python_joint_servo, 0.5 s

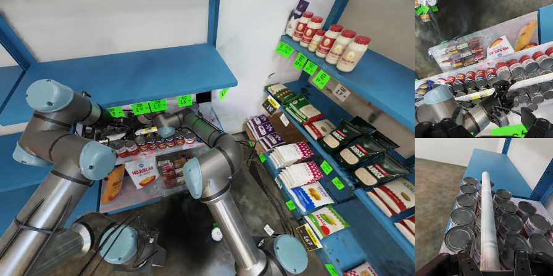R joints 126 -36 54 -135 -45 114, 522 487 114, -16 76 -62, 93 34 17, 55. L joints 72 -127 112 -104 -81 -17, 372 365 352, 49 0 -87, -1 100 -1, 88. Camera -76 2 869, 62 1 -78, 4 -100 2
right.servo_j([2.207, -0.635, 0.937, -2.356, -0.780, 1.986])
right.gripper.move(0.055)
left.servo_j([1.253, -2.218, 1.963, -1.807, -1.417, -0.292])
left.gripper.move(0.088)

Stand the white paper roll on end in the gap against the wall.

right.servo_j([2.216, -0.624, 0.913, -2.322, -0.814, 1.983])
right.gripper.move(0.010)
